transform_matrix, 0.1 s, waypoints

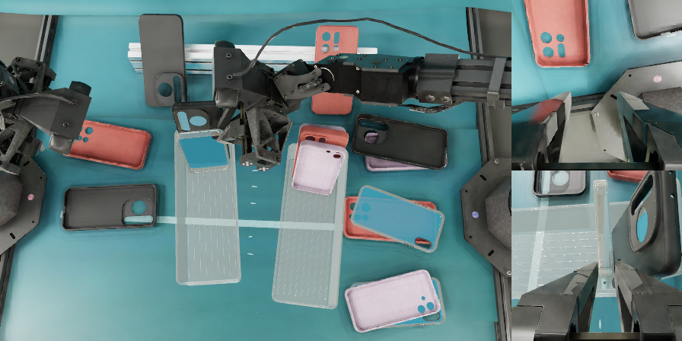R 87 39 147, -13 68 -72, 99 8 -10, 10. L 73 309 160, 2 2 -100, -98 19 -2, 34. Camera -158 -31 790, 28 3 -96, 4 -100 -2
right matrix: 0.006 0.992 -0.129 0.087 0.726 0.084 0.683 0.039 0.688 -0.098 -0.719 0.147; gripper: 0.010
left matrix: -0.189 -0.982 0.021 0.073 -0.982 0.189 0.016 0.309 -0.019 -0.018 -1.000 0.160; gripper: 0.034

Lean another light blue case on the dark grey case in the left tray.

right matrix: 0.007 0.992 -0.129 0.088 0.733 0.082 0.676 0.039 0.681 -0.099 -0.726 0.137; gripper: 0.000
left matrix: -0.182 -0.983 0.001 0.069 -0.983 0.182 0.030 0.310 -0.029 0.004 -1.000 0.155
